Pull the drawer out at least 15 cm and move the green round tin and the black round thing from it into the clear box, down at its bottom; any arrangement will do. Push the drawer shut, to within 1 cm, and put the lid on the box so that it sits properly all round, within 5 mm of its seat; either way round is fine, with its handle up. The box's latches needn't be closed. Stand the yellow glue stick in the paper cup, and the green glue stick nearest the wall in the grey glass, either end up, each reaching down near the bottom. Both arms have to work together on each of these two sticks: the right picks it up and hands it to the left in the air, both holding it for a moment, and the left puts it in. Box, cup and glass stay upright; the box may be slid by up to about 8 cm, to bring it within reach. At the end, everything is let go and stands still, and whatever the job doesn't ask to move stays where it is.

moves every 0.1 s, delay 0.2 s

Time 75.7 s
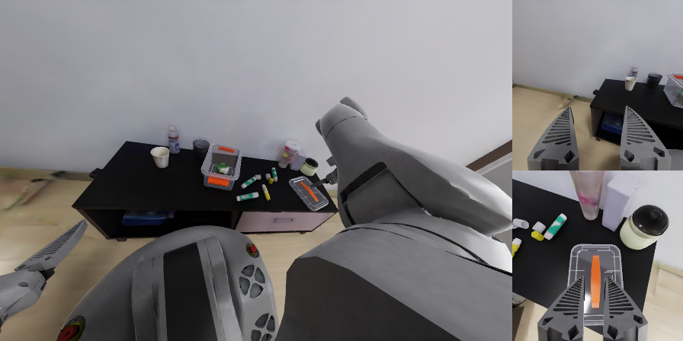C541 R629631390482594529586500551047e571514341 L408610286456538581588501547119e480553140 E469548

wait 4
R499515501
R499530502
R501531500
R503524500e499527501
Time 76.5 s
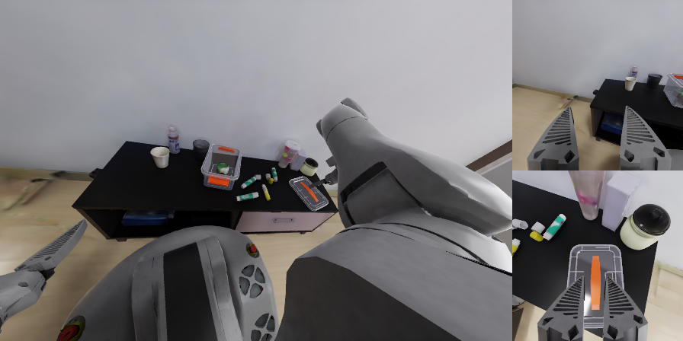C541 R628636390482594529586501552047e572517341 L408610286456538581588501547119e480553140 E469548

R502515500e497522502
R501511496
R501505499501500500460
R500503501501500500460
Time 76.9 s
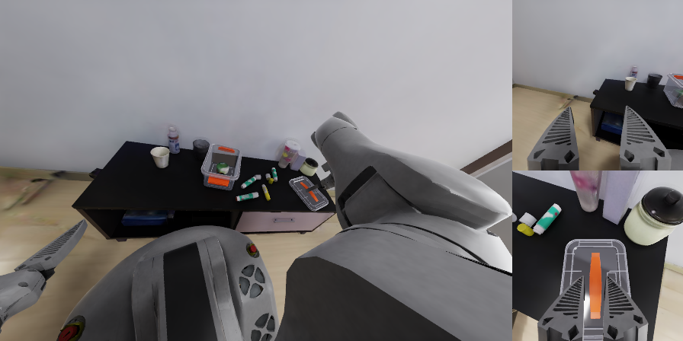C541 R629642390482594529586501551047e572523341 L408610286456538581588501547119e480553140 E469548

R500502500500500500473
R500501501500500500475
R500502500500500500475
R500502499500500500475
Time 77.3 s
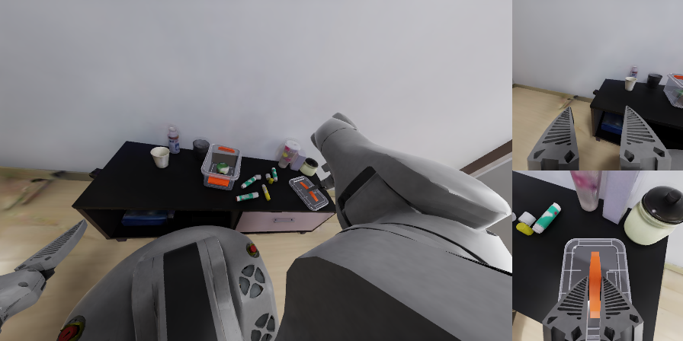C541 R628642391482594530586500551026e572524341 L408610286456538581588501547119e480553140 E469548

R500495499
R500488499
R494476500
R487468500501501499490
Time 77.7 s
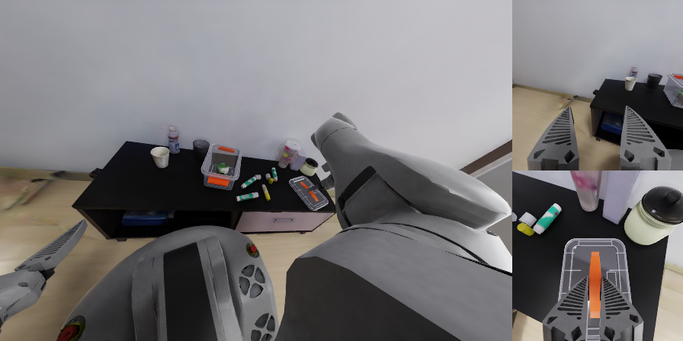C541 R629641390482594529586501551026e570521341 L408610286456538581588501547119e480553140 E469548

R471463501501503500490
R458463500501504500490
R452462501501504500490
R451462500501504500490
